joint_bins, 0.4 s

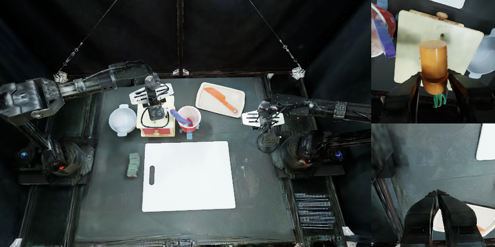R joints -28 -25 52 0 62 -116, 97 -293 100, 1 0 -100, 2 100 0, 0. L joints 26 9 3 0 76 99, 180 106 160, 0 0 -100, -26 96 0, 40. Camera -239 9 919, 40 -3 -91, -3 -100 1

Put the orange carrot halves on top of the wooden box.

128 128 128 128 128 128 0 128 131 134 128 120 128 0
